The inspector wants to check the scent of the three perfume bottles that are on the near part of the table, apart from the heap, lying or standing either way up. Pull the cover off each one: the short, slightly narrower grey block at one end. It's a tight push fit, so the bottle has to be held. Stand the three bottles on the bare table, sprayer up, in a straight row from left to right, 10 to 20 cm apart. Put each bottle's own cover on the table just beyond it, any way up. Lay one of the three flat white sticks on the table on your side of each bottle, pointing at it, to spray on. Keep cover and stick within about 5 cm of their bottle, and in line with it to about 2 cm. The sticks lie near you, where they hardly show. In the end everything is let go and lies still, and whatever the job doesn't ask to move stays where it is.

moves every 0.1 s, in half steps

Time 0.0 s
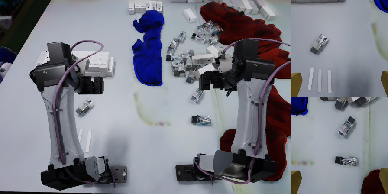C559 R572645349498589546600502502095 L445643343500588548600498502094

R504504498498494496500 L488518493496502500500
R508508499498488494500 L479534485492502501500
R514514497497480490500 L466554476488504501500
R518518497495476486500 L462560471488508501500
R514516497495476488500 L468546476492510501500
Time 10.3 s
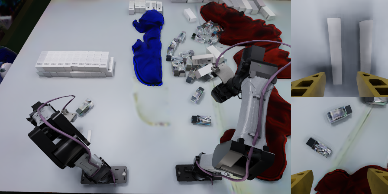C559 R583655347502593536583478552065 L410713315503600499599497487037

L489566511
L489550511
L491536509
L496528506
L498524502
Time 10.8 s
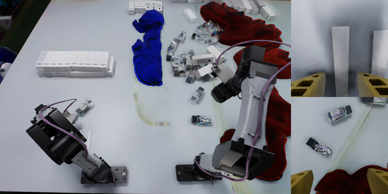C559 R583655347502593536583478552065 L408719316500600501599500488037

L502522500
L504520498
L504520496
L506520496
L506516496
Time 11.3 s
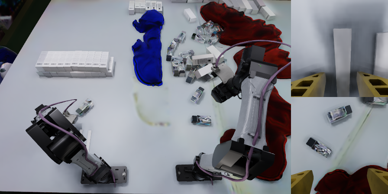C559 R583655347502593536583478552065 L408720317500600501599500488037

L506514496498500498462
L506514494496500496462
L502514494496500498483
L502514494496500498486
L502514494496500498486
L502514494496500498486
L502514494
L502514494
L502490494
L502464494
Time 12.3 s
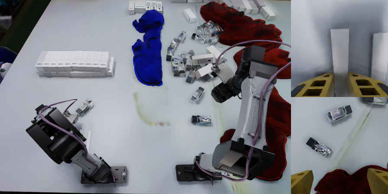C559 R583655347502593536583478552065 L409720316501600501599499488015

L500446496
L496428500
L494438502
L498456498
L502474494
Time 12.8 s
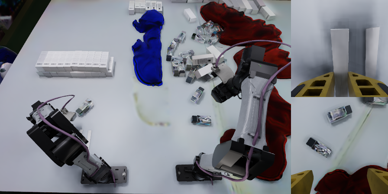C559 R583655347502593536583478552065 L408713317502600500599498488015

L502480494
L498480498
L496480500
L494482502
L494486502
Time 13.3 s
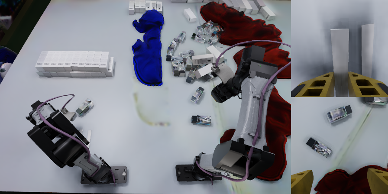C559 R583655347502593536583478552065 L409711316503600500599497488015

L494492502
L496498500
hold
hold
L522502506500496502490
L543502511500492502490
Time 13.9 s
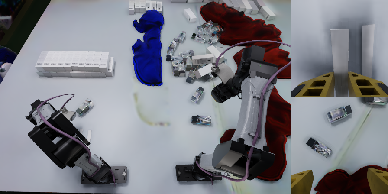C559 R583655347502593536583478552065 L410710317501600500599499488015

L571504513500488500490
L588510510500482498490
L586512508498478498490
L586514508498476498490
L586512508498474498490
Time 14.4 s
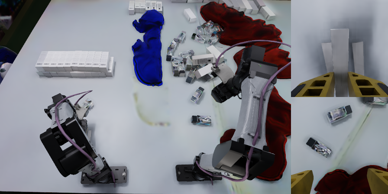C559 R583655347502593536583478552065 L426710321500600501600500492015

L590514504498474498490
L566512501498476498490
L564512498498476498490
L570514501498476498490
L586514502496478498490
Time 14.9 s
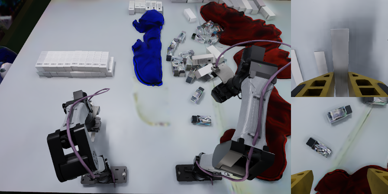C559 R583655347502593536583478552065 L441710324500600501600500500015

L566512499496480498490
L562512498496476498490
L568514497496476498490
L584514498496478500490
L564514496496480500490
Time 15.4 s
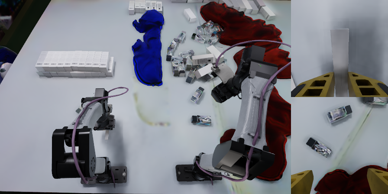C559 R583655347502593536583478552065 L457710326500600501600500505015

L560514496496478500490
L564514500496476500490
L580516506496480500490
L560514508498482500490
L561510514500480500490
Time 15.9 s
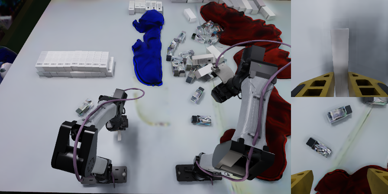C559 R583655347502593536583478552065 L470711326500600499599500512015

L569510517502478500490
L585510518500480500490
L563512514500484500490
L559512514500482500490
L567512515500480500490
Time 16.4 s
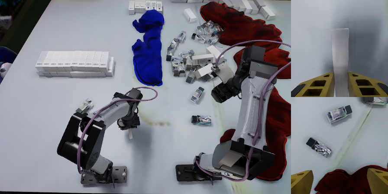C559 R583655347502593536583478552065 L484711328500600500598500519015

L583512516500482500490
L565514513500486500490
L561520510500484500490
L565526511498484502490
L565528511498484502490
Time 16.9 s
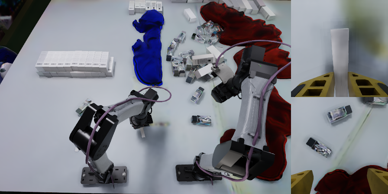C559 R583655347502593536583478552065 L499712330500600500597500524015

L557532510500488502490
L539536509500488500490
L522536506500490502490
L512536505498492502490
L506526504
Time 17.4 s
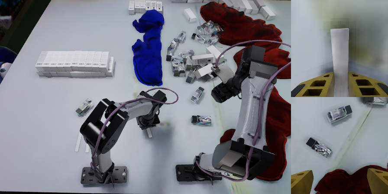C559 R583655347502593536583478552065 L505716331500600500596500528015

L504522502
L502518502
L502516502
L502518500
L502518500
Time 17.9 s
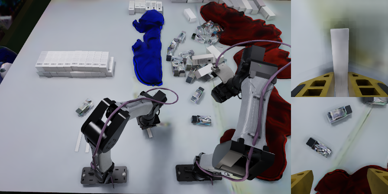C559 R583655347502593536583478552065 L505717331500600500596500529015

L500518500
L500512500
L500506500500500500516
L498504498500500500516
L498504496500500500513
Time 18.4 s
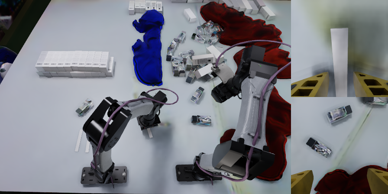C559 R583655347502593536583478552065 L506718332500600500596500529029

L496504496
L496504494
L496504494
L496504494
L498502496
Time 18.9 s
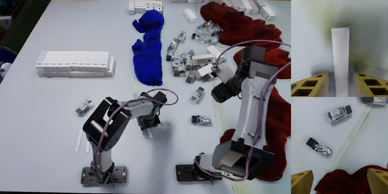C559 R583655347502593536583478552065 L506719331500600500596500530029

L496478498
L496456500
L470428494500502500500
L448404494502504498500
L426414491502506498500
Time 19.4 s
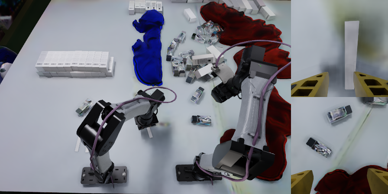C559 R583655347502593536583478552065 L502711330501600500595499530029

L411440486500508500500
L405470475498512504500
L402486467494514506500
L404488471496516502500
L407486480500516500500
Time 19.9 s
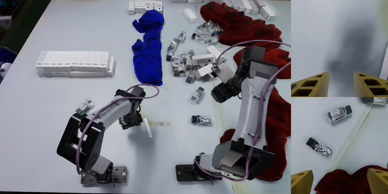C559 R583655347502593536583478552065 L483706327500600499596500529029

L409486478500518500505
L411486478500520500505
L411488476500520500500
L412488474500522500500
L414490474500522500500
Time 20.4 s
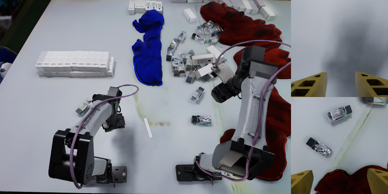C559 R583655347502593536583478552065 L464705324501600500597499525033

L414490474500524500500
L416490472500526500500
L416490470500526500500
L420488470500528500500
L428488471500528500500
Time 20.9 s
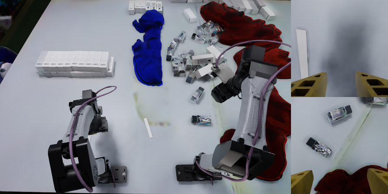C559 R583655347502593536583478552065 L447705319501600500598499520033

L438490472500528500500
L450490474502526502500
L457490479502522502500
L471490486502520502500
L477492486500516500500
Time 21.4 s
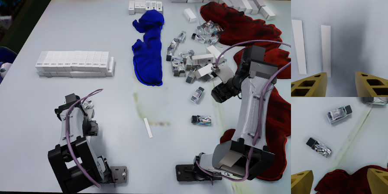C559 R583655347502593536583478552065 L437704316501600500599499511033

L479490489500514500500
L479490491502510500500
L478490493502510502500
L478490494502510502500
L478490494502510502500
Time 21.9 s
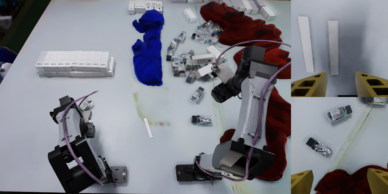C559 R583655347502593536583478552065 L434704313502600499600498507033

L478490494502508502500
L484490499502506502500
L490490501502506502500
L492490503
L492490503
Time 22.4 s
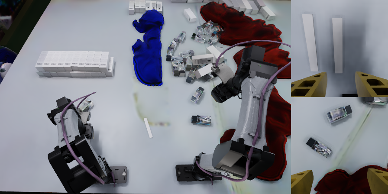C559 R583655347502593536583478552065 L432704312501600499600499505033

L492488503
L494490504
L494490504
L496492504
L498494502
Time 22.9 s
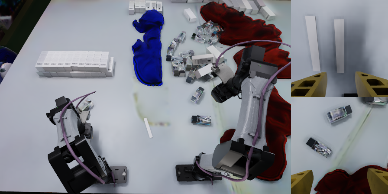C559 R583655347502593536583478552065 L431703313501600500600499504033

hold
hold
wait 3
L498516500
L498534500
L498560500
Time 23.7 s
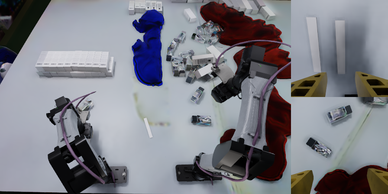C559 R583655347502593536583478552065 L431704313501600500600499504033

L500584498
L498588500
L494580506
L491558511506500502500
L493542512506500502500
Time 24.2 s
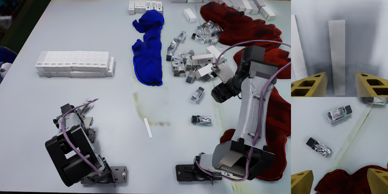C559 R583655347502593536583478552065 L432718312502600498600498504033

L495530508
L500524502
L502520498
L504518494
L505516492
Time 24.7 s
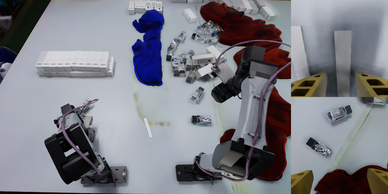C559 R583655347502593536583478552065 L430719314500600501600500504033

L507516492
L507516490
L507512492
L507510492498500498466
L507510492498500498466
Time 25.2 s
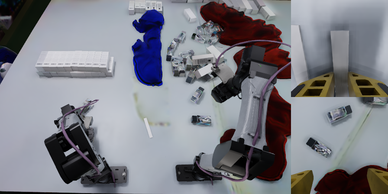C559 R583655347502593536583478552065 L430720313500600501600500504014

L507510490496500500485
L509510491496500498486
L509510491496500498486
L507510490
L509510491
L509486491
L509460491
L506442494
L502426500
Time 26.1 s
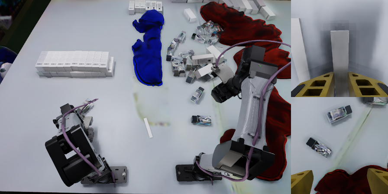C559 R583655347502593536583478552065 L431716313501600500600499504015

L500442502
L504466496
L507484492
L504488496
L502488500
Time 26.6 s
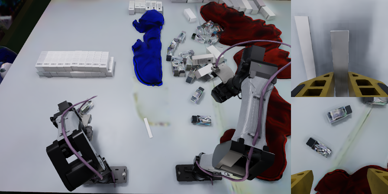C559 R583655347502593536583478552065 L431712312501600499600499504015

L500488502
L498488504
L498488506
L498492506
hold
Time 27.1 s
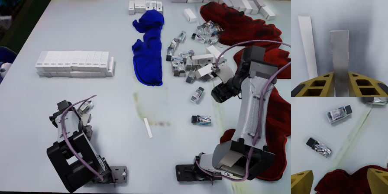C559 R583655347502593536583478552065 L431710313501600500600499504015

hold
hold
R498512498496494496500 L512504507500492500490
R496524498492488493500 L521506513502486500490
R492544493487480489500 L549508519502478500490
R491562491481472487500 L569512521502474500490
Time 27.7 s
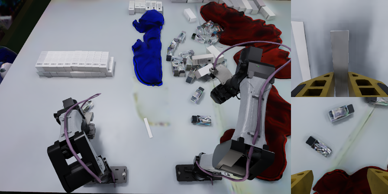C559 R582658347502594534579478557065 L436710315500600500600500507014

R493550491485476487500 L555512514500476500490
R497546492485476485500 L560514506500474498490
R496548494485474485500 L564516504500472498490
R495554492481474485500 L574516505498476498490
R495558490479472485500 L578514505500476498490
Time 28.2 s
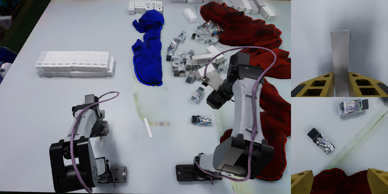C559 R580666346504596526568479570065 L450710318500600500599500515015

R497562492479470483500 L580514507500474498490
R497564492479470483500 L578514505500476498490
R495572490475468482500 L578522505498474498490
R495574490473464480500 L578530507498474500490
R499560490479472485500 L558528506498478500490
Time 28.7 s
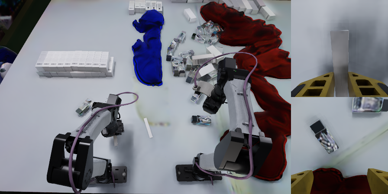C559 R577677345508598517551482584065 L466712319500600500598500521015

R499566488477470482500 L537530509500480498490
R497570488475466480500 L521532509502482498490
R493582485469460478500 L514534505500488498490
R493588483467458478500 L510536499498492500490
R497584484470460476500 L502528496498494500490
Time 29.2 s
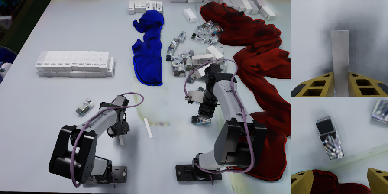C559 R575690344514599507530489595065 L471716321500600501596499528015

R497578484472460476500 L500522494
R499568486475464478500 L498518494
R501560484477468480500 L499518492
R507540484483478485500 L499518490
R507524484487486489500 L499518488
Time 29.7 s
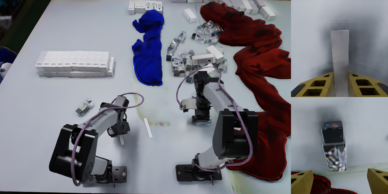C559 R573699344523597501511496599065 L471717321500600502596499529015

R509516485489492491500 L499516490
R507514482488496493500 L500510496
R505514480486496495500 L500506500500500500516
R506514478486496495500 L500502500500500500516
R503514480488496495500 L500502498498500500513
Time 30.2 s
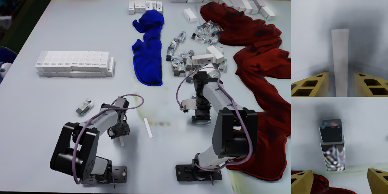C559 R574700344525597500509497600065 L471719320500600500596500530029

R503508482490498497500
R501504488494500498500
R501500492
R500500496
hold
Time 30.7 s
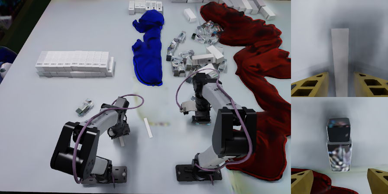C559 R574701342526597497508501600065 L471719320500600500596500530029

L498476500
L496454500
L478432498502504500500
L462418499504506498500
L454426493502506500500
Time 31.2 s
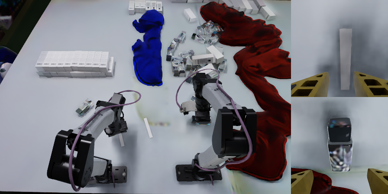C559 R574701341526597497508501600065 L467710321501600502595498531029

L439450486496512502500
L427470481494518502500
L417480480496518502500
L417482486500524500500
L417482488502528500500
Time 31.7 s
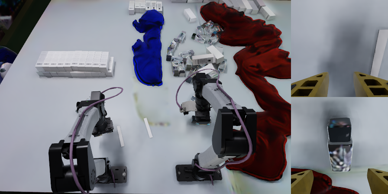C559 R574701341526597497509501600065 L452706318501600499596499529029

L420484493502528500500
L420484494502530500508
L418484496504532500508
L418486496502532500505
L424488495502532502500
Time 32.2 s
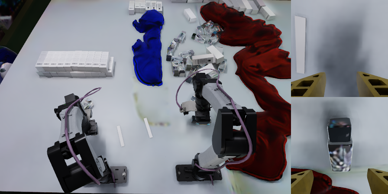C559 R574701341526597497509501600065 L435705316502600499598498521036

L434486497502534502500
L442486498504530502500
L450486501504528502500
L460488501504522502500
L468490502502520504500
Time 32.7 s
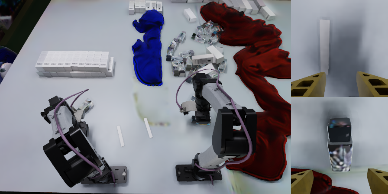C559 R574701341526597497509501600065 L426705314502600499600498509036

L472490502502518504500
L472488502502516504500
L470488502504514504500
L470488502502514502500
L472490500502514502500
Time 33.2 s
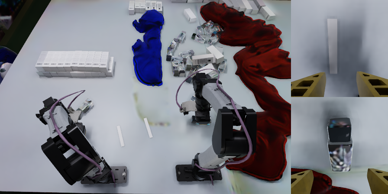C559 R574701341526597497509501600065 L422704314502600499600498502036

L476490502502512502500
L484490501502510502500
L490490503502506502500
L492490505
L492490503
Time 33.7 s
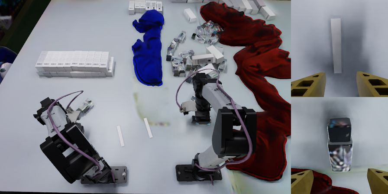C559 R574701341526597497509501600065 L420704314502600499600498499036

L492490503
L494492502
L496496500
hold
hold
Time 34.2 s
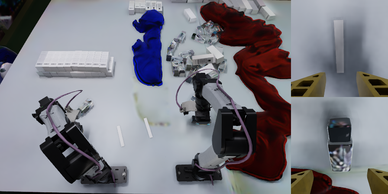C559 R574701341526597497509501600065 L419703314501600500600499498036

hold
hold
R506520500500498500500 L498518500
R512540501 L498534500
R518562501 L498560498
R524576508 L498582496
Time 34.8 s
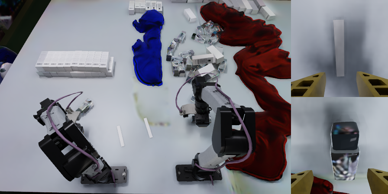C559 R575707340526596496509502600065 L420708313503600498600497498036

R523566512 L498584500
R519552517 L494576506506500504500
R513532521506496500500 L489554511508500507500
R511522517506496500500 L489538511508500507500
R509514511 L491524509506500506500
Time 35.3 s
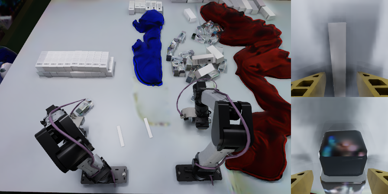C559 R577716341526597497508501600065 L419719313503600498600497498036

R508510507 L498518506504500504500
R506506504 L502514500
R506506502 L504514498
R506506500 L506512496
R506506500 L506512494
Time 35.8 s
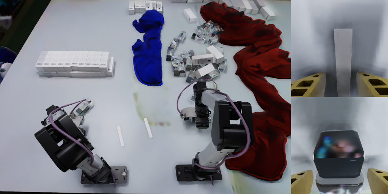C559 R577716341526597498507500600065 L418720314501600500600499498036

R504506498498500500460 L506510496
R502502500498500500460 L508510495
R502500500500500500460 L508510495
R502500500500500500466 L509510493
R500500500500500500467 L509510493
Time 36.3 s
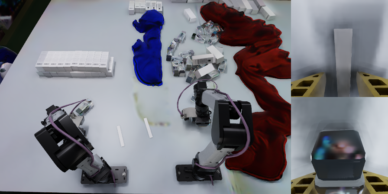C559 R578717341526597498507501600035 L418720314501600500600499498036

R500500500500500500467 L509510493
L509510493498500498463
L509510493498500498463
L511504493500500498484
L510504495500500498486
